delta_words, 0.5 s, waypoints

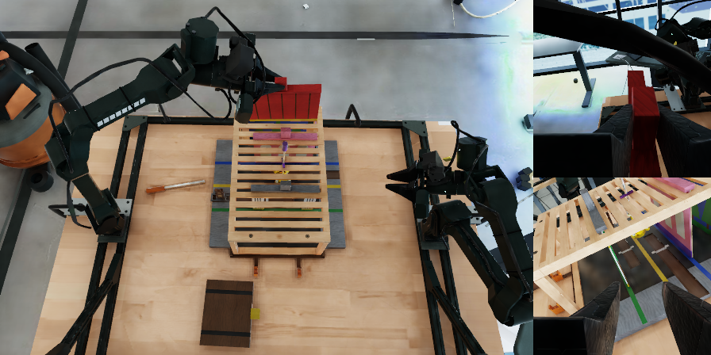R 310 833 363, -91 37 19, 32 31 90, 30. L 27 633 508, 97 24 1, -2 13 -99, 14. Camera 1047, 0 91 41, 100 0 0

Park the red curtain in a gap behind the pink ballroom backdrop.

R right 0 open 1 L left 12 down 47 away 33 tipnear 8 ccw 1 tipleft 4 close 14
